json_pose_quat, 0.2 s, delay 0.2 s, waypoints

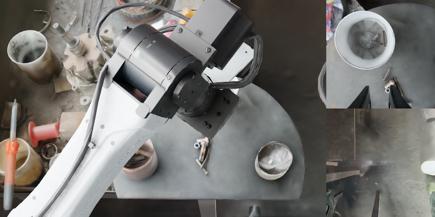R 277 -276 306, 47 0 -89, -2 -100 -1, 98. L 280 11 295, 28 -14 -95, -62 -78 -7, 20. Camera 3 -8 905, 41 12 -91, 3 -99 -11
{"right": {"position": [0.277, -0.276, 0.306], "rotation": [0.005, -0.971, 0.010, -0.240], "gripper": 0.098}, "left": {"position": [0.280, 0.011, 0.295], "rotation": [0.018, 0.930, -0.332, 0.156], "gripper": 0.020}}

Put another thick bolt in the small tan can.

{"right": {"rotation": [0.005, -0.971, 0.011, -0.240]}, "left": {"position": [0.233, 0.020, 0.248], "rotation": [0.009, 0.987, -0.145, 0.067], "gripper": 0.021}}
